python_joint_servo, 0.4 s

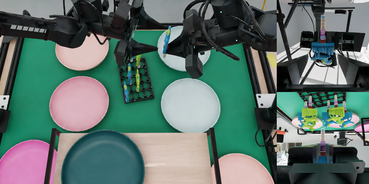R joints -30 74 51 -11 -21 -14, 141 -103 205, 8 85 -52, -100 10 0, 10. L joints 29 112 71 41 44 0, 149 -67 249, -27 -96 0, 96 -27 0, 67. Camera -220 -14 749, 39 -1 -92, -1 -100 0
right.servo_j([-0.531, 1.288, 0.888, -0.201, -0.374, -0.236])
right.gripper.move(0.010)
left.servo_j([0.504, 1.949, 1.245, 0.714, 0.767, 0.003])
left.gripper.move(0.067)

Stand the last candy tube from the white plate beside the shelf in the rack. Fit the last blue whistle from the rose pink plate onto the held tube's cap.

right.servo_j([-0.533, 1.288, 0.878, -0.193, -0.374, -0.234])
right.gripper.move(0.000)
left.servo_j([0.517, 1.924, 1.229, 0.703, 0.782, 0.003])
left.gripper.move(0.068)
